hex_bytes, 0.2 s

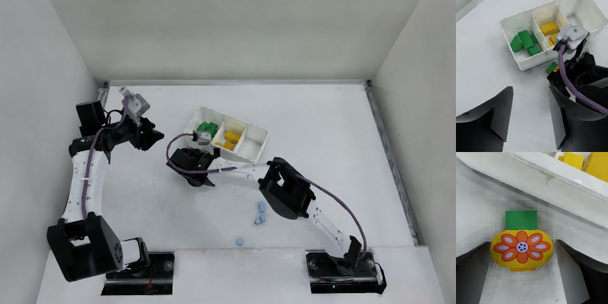R -87 944 511, 2 65 76, 100 -3 -1, 76. L -215 726 516, 70 36 62, 66 -2 -75, 44. Camera 969, 0 86 52, 100 0 0

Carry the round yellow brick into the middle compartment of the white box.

80A8007F77F88007F3A488008008008008008006C4
